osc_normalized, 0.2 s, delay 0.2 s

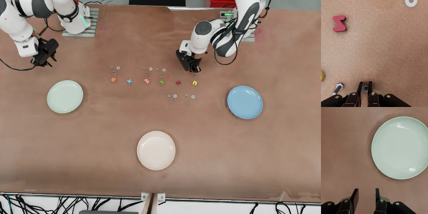R 361 -530 174, 0 1 -100, 88 -47 0, 32. L 293 207 15, 1 -1 -100, -89 -45 0, 12. Camera 870 25 1033, -31 0 -95, -2 100 1

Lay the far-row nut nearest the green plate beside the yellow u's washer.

[0.000, 0.000, 0.000, 0.000, 0.000, 0.000, 0.28, 0.004, -0.014, -0.006, 0.000, 0.000, 0.000, 1.00]
